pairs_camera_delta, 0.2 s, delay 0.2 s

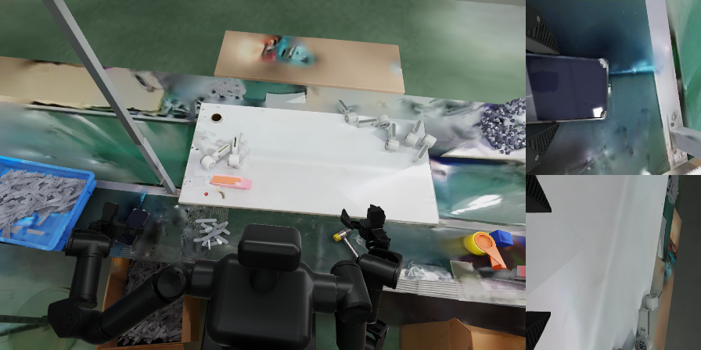R 384 131 1216, -11 -46 88, 99 -15 4, 108. L -574 226 1311, 12 6 99, 95 27 -14, 81. Camera 1251, 1 -47 -88

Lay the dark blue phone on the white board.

L: position x=+1 y=-21 z=-38 rotation rx=+0.2 ry=+0.2 rz=-0.1 grip=-14
